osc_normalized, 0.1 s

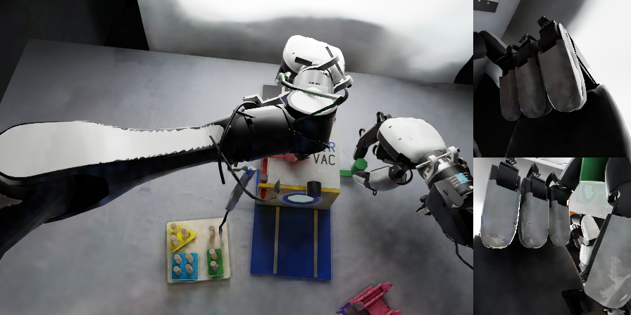R 491 -137 51, -12 86 -50, -99 -13 0, 21, tips 46 95 67, 50 47 71, 28 75 5, 41 72 -10, 52 72 -28. L 550 -27 123, 6 -49 -87, 99 11 0, 19, tips 36 -93 72, 37 -48 74, 22 -73 10, 36 -72 -4, 50 -71 -18. Camera 163 20 731, 40 9 -91, 21 -98 0

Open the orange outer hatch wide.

[0.000, 0.000, 0.000, 0.000, 0.000, 0.000, 0.99, 0.000, 0.000, 0.000, 0.000, 0.000, 0.000, 0.000, 0.000, 0.000, 0.000, 0.000, 0.000, 0.000, 0.000, 0.000, -0.009, 0.072, 0.031, 0.000, 0.000, 0.000, 0.76, 0.001, 0.007, -0.002, 0.000, 0.000, 0.000, 0.000, 0.000, 0.000, 0.000, 0.000, 0.000, 0.000, 0.000, 0.000]
